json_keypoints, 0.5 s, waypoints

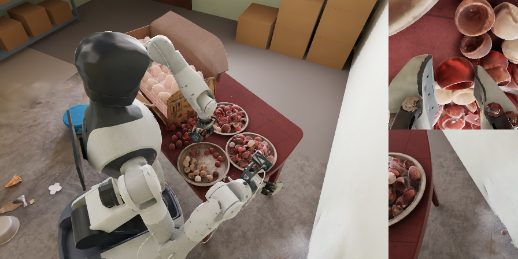R 458 -344 288, 93 25 -27, 26 -97 -3, 126. L 415 108 53, 11 7 -99, -43 90 2, 30. Camera 3 -717 1123, 25 61 -75, 93 -38 0
{"right": {"points": [347.0, -374.5, 320.3, 439.4, -273.4, 289.5, 477.1, -414.6, 285.7]}, "left": {"points": [401.7, 99.5, 171.9, 404.3, 131.1, 53.5, 425.6, 85.8, 52.5]}}

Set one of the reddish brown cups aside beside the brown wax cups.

{"left": {"points": [385.8, 89.7, 145.1, 396.2, 136.2, 30.2, 421.6, 76.4, 26.7]}}
